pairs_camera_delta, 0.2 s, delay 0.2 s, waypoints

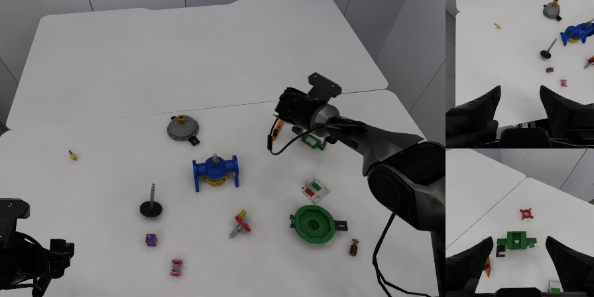R 245 -71 792, 50 3 86, 70 56 -43, 98. L -295 169 517, 1 13 99, 100 0 -1, 72. Camera 688, 0 -60 -80

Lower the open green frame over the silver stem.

R: position x=-3 y=+3 z=+4 rotation rx=-0.4 ry=-0.6 rz=-0.5 grip=+1 | L: position x=+0 y=+1 z=+0 rotation rx=+0.1 ry=-0.2 rz=-0.6 grip=+1
